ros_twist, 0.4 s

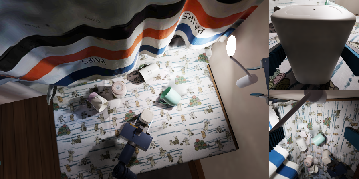R 380 -393 416, 29 0 -96, -96 1 -29, 91. L 361 -3 63, 71 -63 -30, -67 -74 -1, 68. Camera 298 76 1028, 24 -5 -97, -22 -98 0

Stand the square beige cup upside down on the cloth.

right_twist: {linear: {x: 0.000, y: 0.000, z: 0.000}, angular: {x: 0.00, y: 0.00, z: 0.00}}
right_gripper: {position: 0.091}
left_twist: {linear: {x: 0.000, y: -0.001, z: -0.004}, angular: {x: 0.00, y: -0.01, z: -0.01}}
left_gripper: {position: 0.092}
